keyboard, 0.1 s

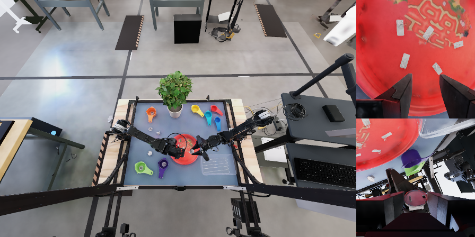R 102 891 161, -87 37 -32, 15 -41 -90, 32. L -10 960 175, 43 90 9, 88 -39 -27, 27. Camera 1035, 0 90 43, 100 0 0

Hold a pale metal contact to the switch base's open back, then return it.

R> x32 L> a4 f4 i2 e1 j2
